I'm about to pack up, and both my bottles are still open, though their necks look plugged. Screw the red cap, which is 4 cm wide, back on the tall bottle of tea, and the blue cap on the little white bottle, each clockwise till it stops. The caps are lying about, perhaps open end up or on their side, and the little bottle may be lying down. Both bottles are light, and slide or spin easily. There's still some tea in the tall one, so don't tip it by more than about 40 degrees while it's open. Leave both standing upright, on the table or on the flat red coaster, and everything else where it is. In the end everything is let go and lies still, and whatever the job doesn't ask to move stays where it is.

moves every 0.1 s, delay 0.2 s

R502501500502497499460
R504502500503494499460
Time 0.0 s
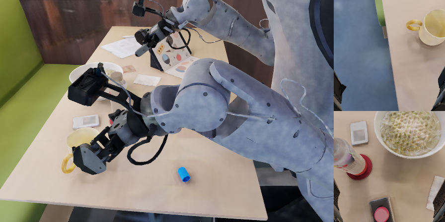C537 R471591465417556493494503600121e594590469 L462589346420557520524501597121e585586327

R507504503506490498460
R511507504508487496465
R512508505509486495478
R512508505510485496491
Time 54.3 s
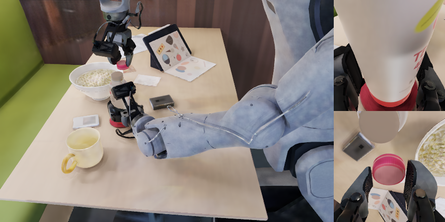C537 R464597447500600501405500531040e524495479 L457631440444511582583500556067e547577353

R497492490500492501490
R497493490500492501490
R497493492500493500490
R498494493500494500490
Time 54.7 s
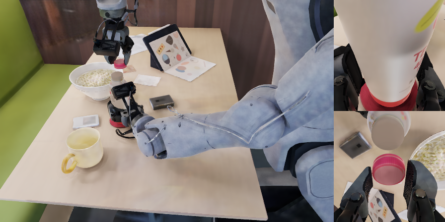C537 R463594444500600501402499520040e524495477 L457631440444511582583500556067e547577353

R498497495500497501490e499503503
R499497495500497500490e499504503
R500497494499496499490
R499496494499495500490
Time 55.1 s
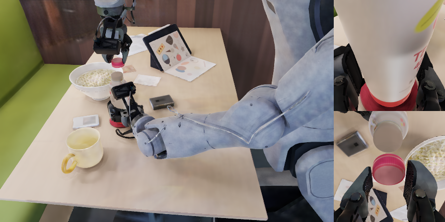C537 R462592442500600501401500514040e523495476 L457631440444511582583500556067e547577353

R499498495500497501490
R500499497
R501499498
hold
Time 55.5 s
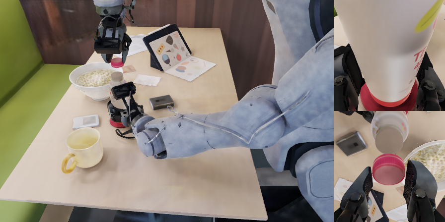C537 R462592440499600501400499510040e523495476 L457631440444511582583500556067e547577353

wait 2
R499501497
R499503495
R499505494
R500505494
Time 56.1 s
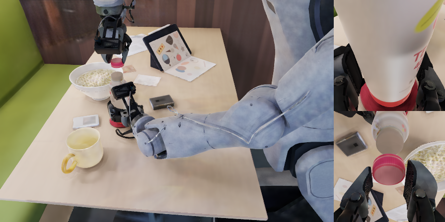C537 R462592439499600501400499510040e523495475 L457631440444511582583500556067e547577353

R500505494
R499505494
R499505494
R500505493e497509500
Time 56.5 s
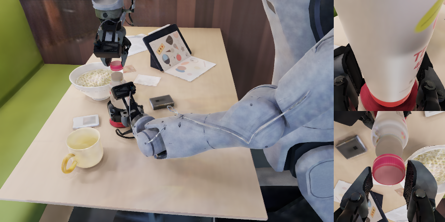C537 R461593437499600501400499509040e522497474 L457631440444511582583500556067e547577353

R500505493e497509501
R500506496
R500507500
R500508500
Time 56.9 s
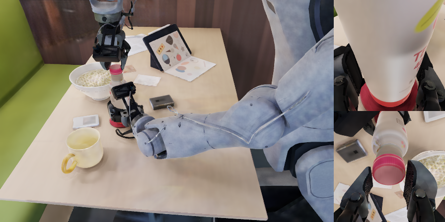C537 R461595435499600501400499509040e521499473 L457631440444511582583500556067e547577353

R500507500
R500506501
R501507500
R501507500
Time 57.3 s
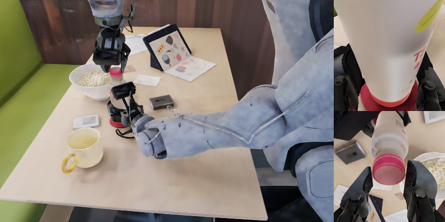C537 R461598435499600501400499509040e521501473 L457631439444511582583500556067e547577353

R501507500
R501507500
R501507500
R501508500
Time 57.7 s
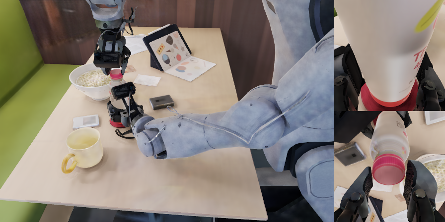C537 R461599435499600501400499509040e520502473 L457631439444511582583500556067e547577353

R500500500
R500500500
hold
hold
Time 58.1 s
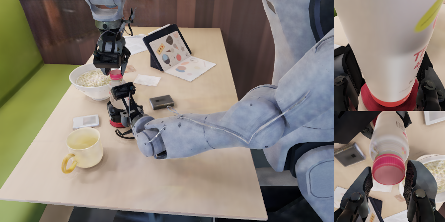C537 R461599435499600501400499509040e520502473 L457631439444511582583500556067e547577353

hold
R501501500500508500490
R501503500500516500490
R501503500500526500490
R501504500500534500490
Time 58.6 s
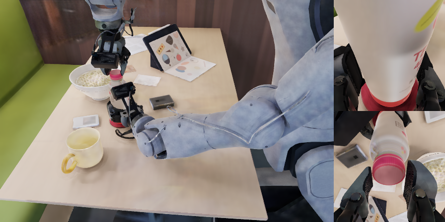C537 R461600435499600501404498527040e520502473 L457631439444511582583500556067e547577353

R501504500500536500490e499509507
R501504500499536500490e499512509
R501505499498536500490
R501506499499536500490
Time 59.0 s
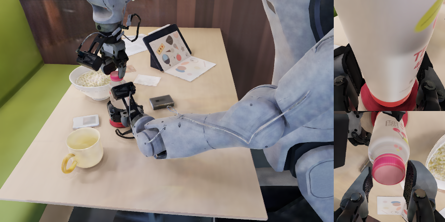C537 R461601435499600502427498569040e520504474 L457631439444511582583500556067e547577353

R501505499499536500490
R502505499499536500490
R502504499499536500490e500515509
R502504499499536499490e500517510
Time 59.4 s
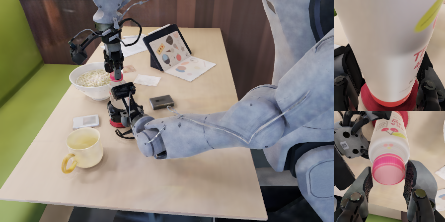C537 R460601435499600502475498597040e520507476 L457632439444511582583500556067e547577353

R502505498498536499490
R501505499499536500490
R501504499499536500490
R500500500500500500490
